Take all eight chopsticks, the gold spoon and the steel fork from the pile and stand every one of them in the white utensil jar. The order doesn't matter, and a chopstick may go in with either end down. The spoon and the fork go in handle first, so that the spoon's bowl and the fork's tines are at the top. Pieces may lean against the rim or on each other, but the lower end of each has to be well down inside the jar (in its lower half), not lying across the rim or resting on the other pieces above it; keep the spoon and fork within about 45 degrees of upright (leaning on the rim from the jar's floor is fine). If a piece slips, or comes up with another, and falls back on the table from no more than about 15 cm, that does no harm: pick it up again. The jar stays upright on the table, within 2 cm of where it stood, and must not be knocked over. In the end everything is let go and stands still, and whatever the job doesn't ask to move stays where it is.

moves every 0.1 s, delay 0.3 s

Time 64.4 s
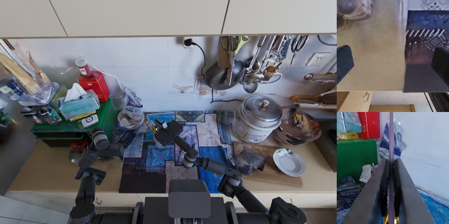C550 R474701400432505573573499568004e585724320 L409742354502600497600498499086e378714322

R501519499
R501509500500500499516
R500501499500500500516e502498503
R500500500500500500506
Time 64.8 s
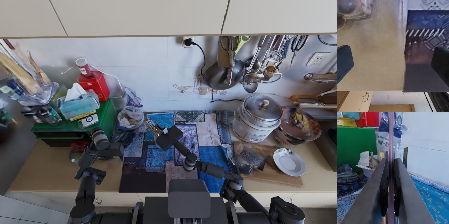C550 R475714399432505573573499568004e587729316 L409742354502600497600498499086e378714322

hold
hold
hold
hold
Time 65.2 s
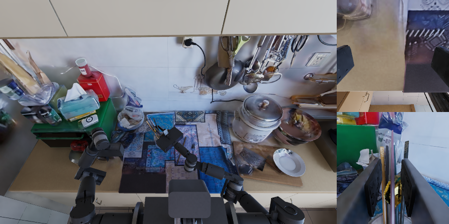C550 R475717399432506573573500568019e588730316 L409742354502600497600498499086e378714322

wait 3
R505498495499501499500
R510496490498501498500
R521496481494504495509
R531496473491506492509
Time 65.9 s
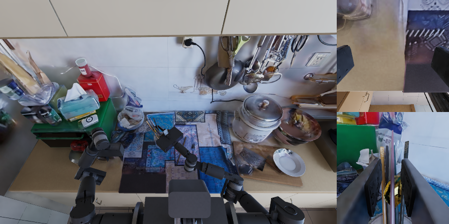C550 R476716398432506573573499568019e589729316 L409742354502600497600498499086e378714322

R535506472486511490512e505488510
R539516475483516488510e489487507
R535524482482518488511
R529528485482518490509
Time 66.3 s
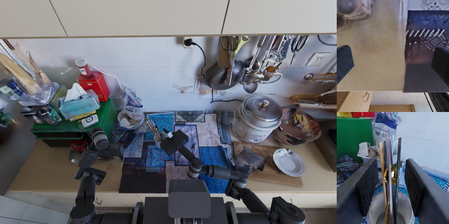C550 R486715389440520577579500562031e593727319 L409742354502600497600498499086e378714322

R528529487481518491511
R528530488480518492508
R527529487480518494510
R527529487480519496509e492470514
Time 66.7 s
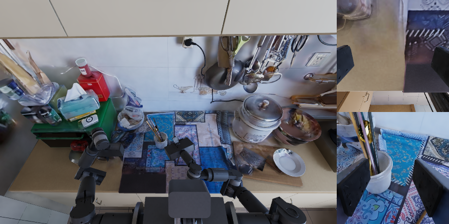C550 R501726381466550580592499539049e585722320 L409742354502600497600498499086e378714322

R528529489480519497511
R527529488480518498509
R523530490483515499508
R520531492485513500506
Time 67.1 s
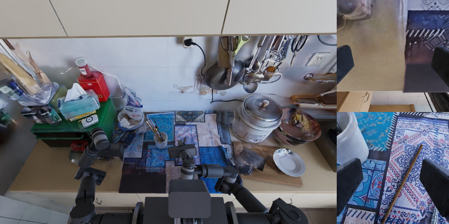C550 R512739376492575566599501511065e578715322 L409742354502600497600498499086e378714322

R510525495492507500500
R503519499
R501510500
R500502500
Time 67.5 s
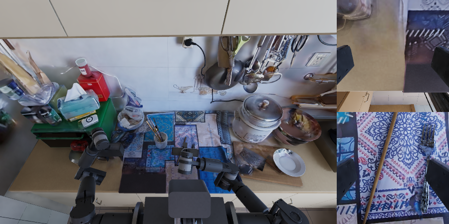C550 R522751373505588547599500490076e578710324 L409742354502600497600498499086e378714322

hold
hold
R501505501
R501511502
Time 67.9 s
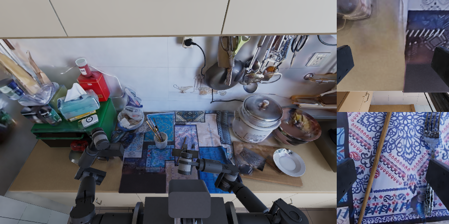C550 R522755372505589546599500489076e578713323 L409742354502600497600498499086e378714322

R500513502
R500514501
R500512500
R500509500
R500505500500500500495
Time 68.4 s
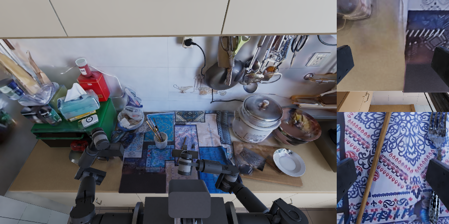C550 R522759373505588547599500490076e579714323 L409742354502600497600498499086e378714322

R500501500500500500495
hold
hold
hold
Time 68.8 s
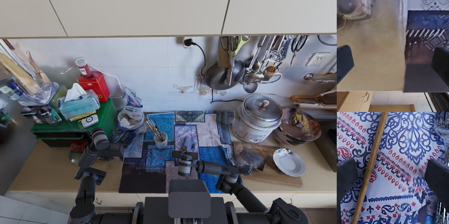C550 R522762373505588547599500490072e580716322 L409742354502600497600498499086e378714322

hold
R500500500500500500460
R500500500500500500460
R500500500500500500460
R500500500500500500464
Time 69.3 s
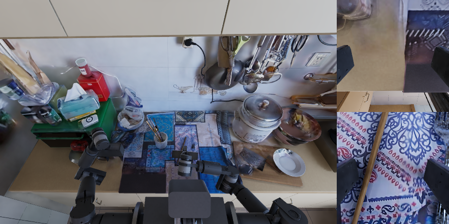C550 R522762373505588547599500490060e580716322 L409742354502600497600498499086e378714322

R500500500500500500482
hold
hold
hold
